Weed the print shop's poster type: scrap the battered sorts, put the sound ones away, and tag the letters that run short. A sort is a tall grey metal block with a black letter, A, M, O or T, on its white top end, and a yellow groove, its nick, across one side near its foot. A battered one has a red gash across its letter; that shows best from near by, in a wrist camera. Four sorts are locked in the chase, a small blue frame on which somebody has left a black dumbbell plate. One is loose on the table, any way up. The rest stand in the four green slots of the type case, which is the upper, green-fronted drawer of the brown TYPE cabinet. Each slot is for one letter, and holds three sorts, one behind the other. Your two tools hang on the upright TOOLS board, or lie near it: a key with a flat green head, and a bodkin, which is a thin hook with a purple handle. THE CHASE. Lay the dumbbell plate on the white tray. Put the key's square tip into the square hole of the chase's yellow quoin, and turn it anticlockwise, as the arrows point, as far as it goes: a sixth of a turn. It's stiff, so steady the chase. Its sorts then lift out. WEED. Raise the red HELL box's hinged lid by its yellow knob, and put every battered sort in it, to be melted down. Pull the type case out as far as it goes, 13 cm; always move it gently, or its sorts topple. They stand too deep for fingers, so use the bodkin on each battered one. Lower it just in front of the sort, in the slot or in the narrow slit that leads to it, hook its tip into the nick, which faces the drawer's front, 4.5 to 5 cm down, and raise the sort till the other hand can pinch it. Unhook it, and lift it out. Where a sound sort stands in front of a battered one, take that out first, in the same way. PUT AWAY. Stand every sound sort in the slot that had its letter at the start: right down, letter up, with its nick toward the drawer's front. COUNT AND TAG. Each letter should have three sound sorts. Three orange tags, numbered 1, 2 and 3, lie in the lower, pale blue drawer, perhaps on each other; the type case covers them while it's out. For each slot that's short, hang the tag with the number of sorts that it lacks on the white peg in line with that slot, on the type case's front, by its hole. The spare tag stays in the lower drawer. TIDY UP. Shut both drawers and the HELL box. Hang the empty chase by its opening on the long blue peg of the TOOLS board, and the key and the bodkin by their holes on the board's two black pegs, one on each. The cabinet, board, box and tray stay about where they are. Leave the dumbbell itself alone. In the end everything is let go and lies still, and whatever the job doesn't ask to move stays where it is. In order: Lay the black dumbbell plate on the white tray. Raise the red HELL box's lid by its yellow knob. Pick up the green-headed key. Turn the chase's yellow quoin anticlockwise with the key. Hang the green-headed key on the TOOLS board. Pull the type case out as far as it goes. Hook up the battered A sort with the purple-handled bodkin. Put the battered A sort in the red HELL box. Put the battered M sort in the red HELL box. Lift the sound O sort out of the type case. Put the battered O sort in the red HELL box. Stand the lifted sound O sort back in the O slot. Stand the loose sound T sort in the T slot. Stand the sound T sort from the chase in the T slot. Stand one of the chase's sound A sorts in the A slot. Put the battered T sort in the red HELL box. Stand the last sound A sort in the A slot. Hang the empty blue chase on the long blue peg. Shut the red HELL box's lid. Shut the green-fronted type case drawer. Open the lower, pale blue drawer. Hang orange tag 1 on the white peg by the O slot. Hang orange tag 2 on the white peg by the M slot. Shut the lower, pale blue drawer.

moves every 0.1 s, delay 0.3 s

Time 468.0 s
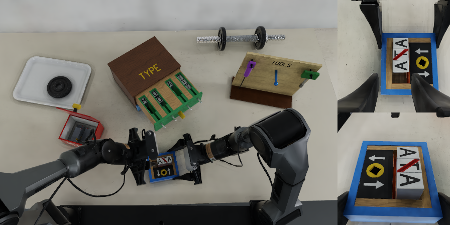C568 R509714291420558482478500598088 L494698293548587512519503402037

R507511500501500495490 L499504495
R507511500501500495490 L499504496
R507511500501500495490 L499503497
R508511500501500495490 L499503497
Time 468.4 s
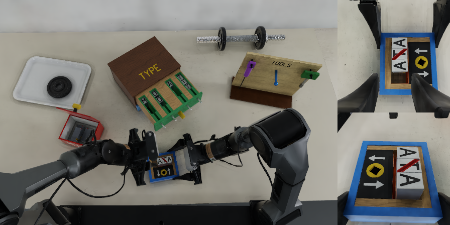C568 R509714291420558482478500598088 L494698293548587512518503402037

R508511500501500495490 L500502498
R507511500501500495490 L500501498
R507511500501500495490
R508511500501500495490
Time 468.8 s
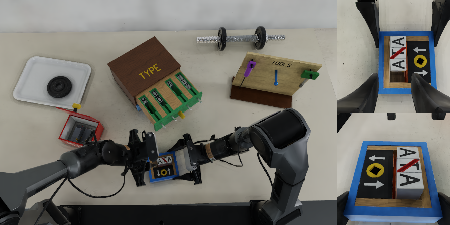C568 R509714291420558482478500598088 L494699292548587511518503402037

R508511501501500495490
R507511500501500495490 L503505499
R507511500501500495490 L505511497499500500500
R507511500501500496490 L507514498
R508511500501500495490 L507513501
R507511500501499495490 L506510503
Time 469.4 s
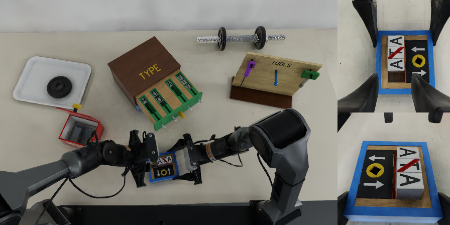C568 R509714291420558482478500598088 L495700291547588509517501402037

R507511500501499495490 L505509503
R507511500501500495490 L503507503
R507511500501500495490 L503506503
R507511500501500495490 L503506502
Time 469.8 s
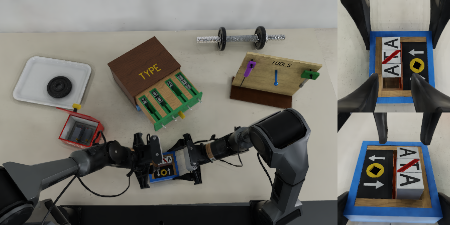C568 R509714291420558482478500598088 L497705291548588509517500402037

R507511500501500495490 L504507502
R508511500501500495490 L503505502
R508511500501500495490 L501503502
R507511500501500495490 L500501503
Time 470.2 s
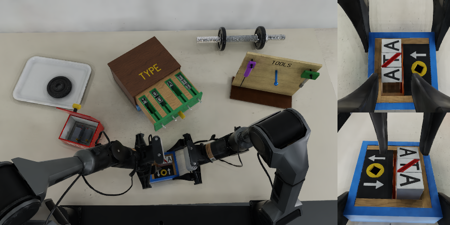C568 R509714291420558482478500598088 L498707291548588509517500402037

R507511500501500495490 L500500502
R507511500501500495490
R508511500501500495490 L499500502
R508511500501500495490
